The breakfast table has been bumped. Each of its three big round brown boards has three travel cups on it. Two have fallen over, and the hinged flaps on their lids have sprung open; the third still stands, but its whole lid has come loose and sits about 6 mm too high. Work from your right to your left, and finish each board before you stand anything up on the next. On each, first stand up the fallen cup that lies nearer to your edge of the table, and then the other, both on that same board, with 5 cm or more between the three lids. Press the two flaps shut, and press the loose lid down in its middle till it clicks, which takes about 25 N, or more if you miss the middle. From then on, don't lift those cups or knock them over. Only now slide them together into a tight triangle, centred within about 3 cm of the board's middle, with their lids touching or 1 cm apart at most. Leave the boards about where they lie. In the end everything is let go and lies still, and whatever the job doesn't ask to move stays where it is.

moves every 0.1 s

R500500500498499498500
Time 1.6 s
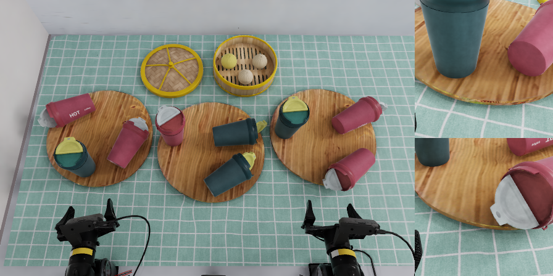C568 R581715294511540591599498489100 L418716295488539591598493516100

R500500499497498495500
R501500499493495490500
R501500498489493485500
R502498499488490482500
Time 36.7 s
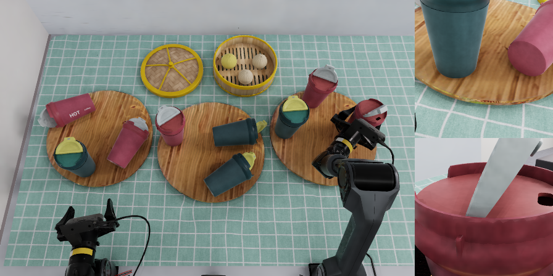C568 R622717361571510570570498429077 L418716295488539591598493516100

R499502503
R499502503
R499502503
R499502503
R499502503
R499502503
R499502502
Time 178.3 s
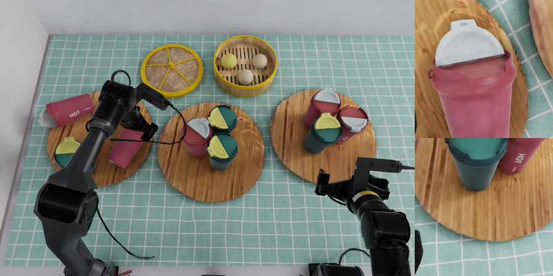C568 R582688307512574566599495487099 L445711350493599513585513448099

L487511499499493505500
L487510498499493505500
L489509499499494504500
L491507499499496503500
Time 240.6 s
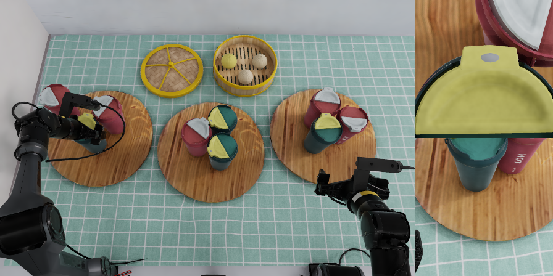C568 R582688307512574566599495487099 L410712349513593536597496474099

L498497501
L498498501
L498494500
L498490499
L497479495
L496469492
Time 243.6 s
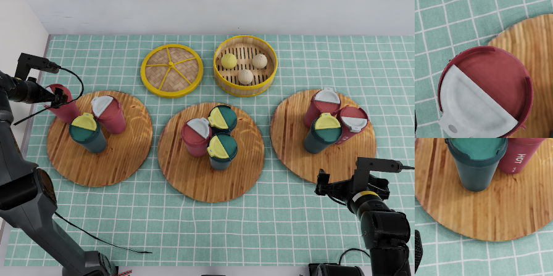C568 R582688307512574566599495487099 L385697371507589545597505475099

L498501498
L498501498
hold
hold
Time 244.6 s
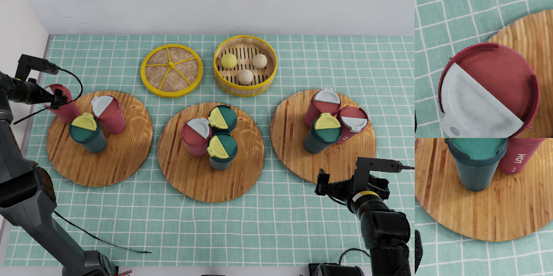C568 R582688307512574566599495487099 L384700371508590542597503474099

L500516506496500499500
L501514506497500500500
L502512506
L502513507498500501500
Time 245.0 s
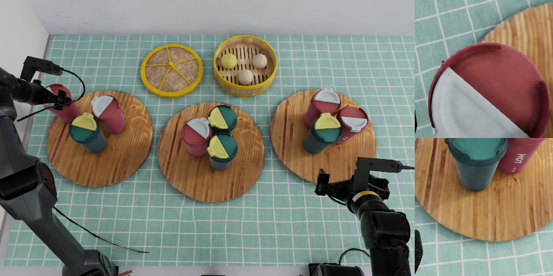C568 R582688307512574566599495487099 L384705373511592538596500473099

L501512507
L500507506
L499505506
L499504506500499502500
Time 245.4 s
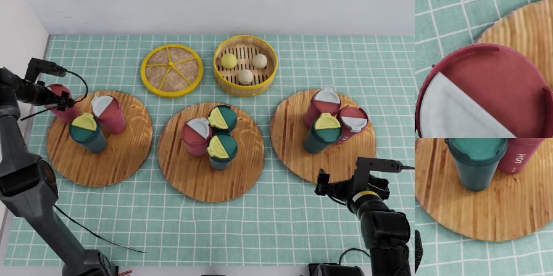C568 R582688307512574566599495487099 L385708373511592537596499473099

L499506507
L499507507
L499506507500499501500
L499503506
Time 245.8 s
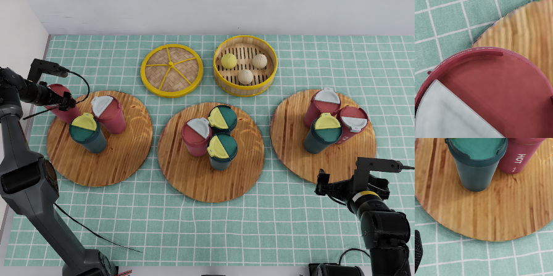C568 R582688307512574566599495487099 L385711374511593535596498473099

L499500505
L499499503
L500498503
L500498503
L500498503
L499498503
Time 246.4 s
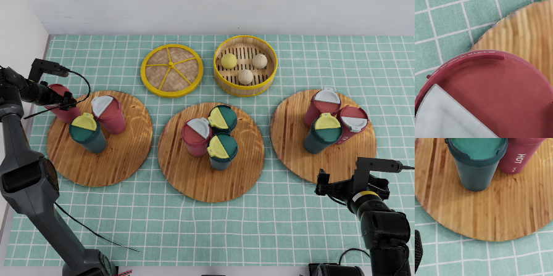C568 R582688307512574566599495487099 L385712375511593535596498474099

L499498502
L499498502
L499499501
hold
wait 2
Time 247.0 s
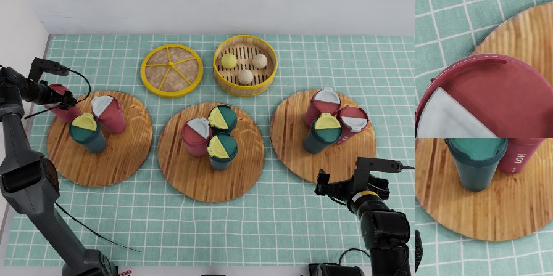C568 R582688307512574566599495487099 L385711375510593536597500474099

L500500500500500500475
L500500500500500500475
L500500500500500500487
L500500500500500500488
L500500500500500500488
L500500500500500500488
L501500499500498500490
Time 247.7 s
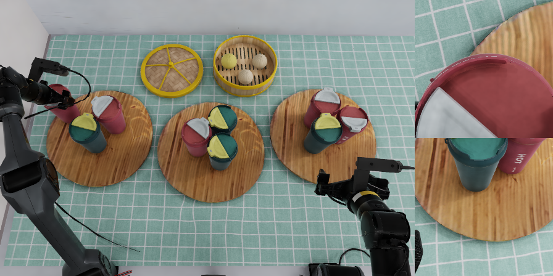C568 R582688307512574566599495487099 L385711375510593536597500474087

L502501499500496500490
L505501498500491499490
L508501497500487499490
L512502496500482498490
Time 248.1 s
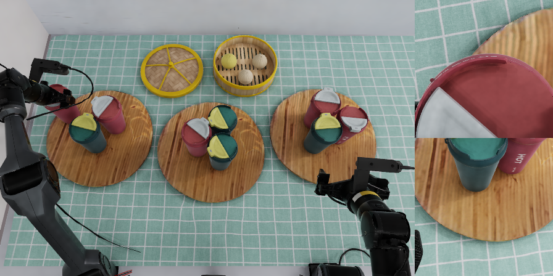C568 R582688307512574566599495487099 L385711375506593537599500485087

L515502495500478497490
L516502495499476497490
L516502494499476497490
L515501494499476498490
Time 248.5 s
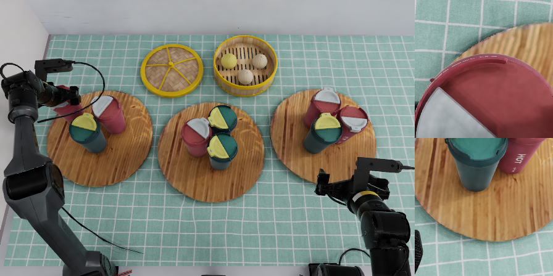C568 R582688307512574566599495487099 L389711374497593538599499511087

L514502493499476498490
L514502492499475498490
L513502491500475499490
L513502491499475499490
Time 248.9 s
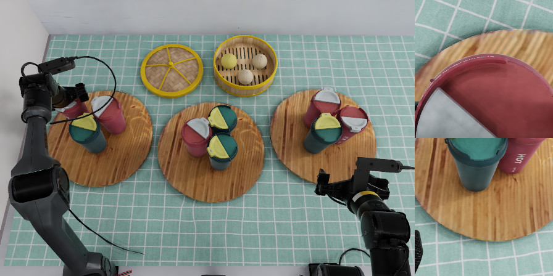C568 R582688307512574566599495487099 L394711373487593536593499538087

L513502491499475499490
L513502491499475499490
L512502489499476499490
L509501489498482499490
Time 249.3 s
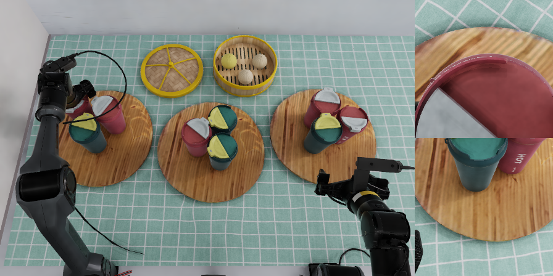C568 R582688307512574566599495487099 L397711372478592533581498558087

L508501490498485499490
L508501490498485499490
L508501490498484499490
L505501492498488500490
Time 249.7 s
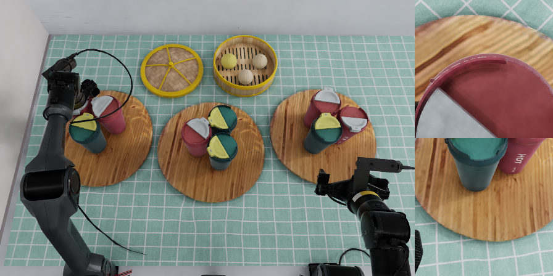C568 R582688307512574566599495487099 L400712370473592528569498572087

L504501493498490500490
L503501493498489500490
L502500494498492500490
L501500495498495500490
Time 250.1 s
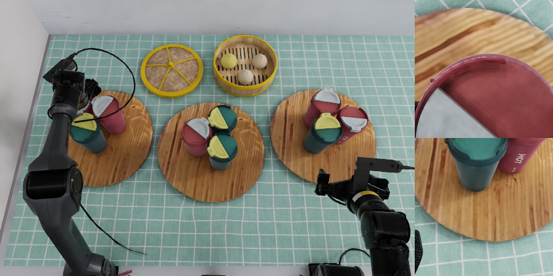C568 R582688307512574566599495487099 L401712369471592525561498579087

L500500496
L500501496
L500500496
L500500496
L500500497
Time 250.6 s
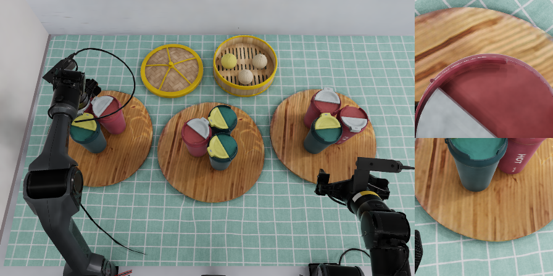C568 R582688307512574566599495487099 L401712369471592525561498579087

L500500498
hold
hold
hold
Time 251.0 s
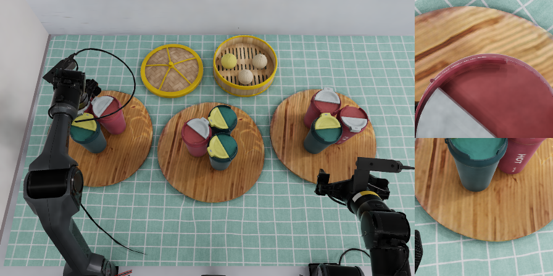C568 R582688307512574566599495487099 L401712369471592524561498580087

L500500499499500500514
L500500499499500500514
L500500500500500500510
hold
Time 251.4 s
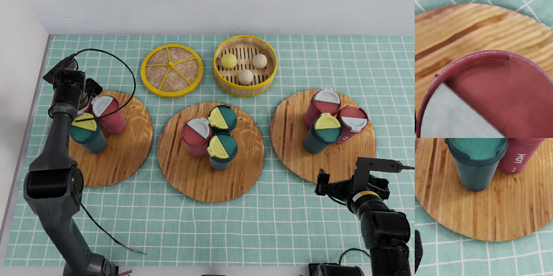C568 R582688307512574566599495487099 L402711368470593522560500580099

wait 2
L500497500
L502492499501501501500
L504480497503501501500
L506469495504500501500
L507457484506504501500
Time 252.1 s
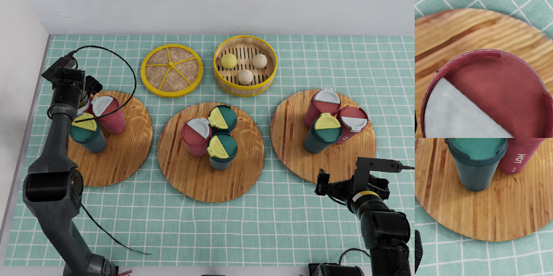C568 R582688307512574566599495487099 L403706367470592526561497579099

L506451474506507501500
L505459464505511502500
L506472459504514502500
L506483460503515502500
